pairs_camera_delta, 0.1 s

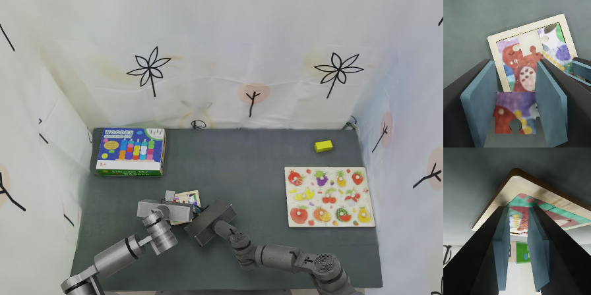R -85 217 1326, -48 -13 87, -73 60 -32, 13. L -159 192 1283, 6 4 100, 99 9 -6, 28. Camera 1295, -2 -47 -88

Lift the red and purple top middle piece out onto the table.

R: position x=+0 y=+0 z=+0 grip=+1 | L: position x=-2 y=+13 z=-5 rotation rx=+0.0 ry=+1.1 rz=+2.3 grip=-2
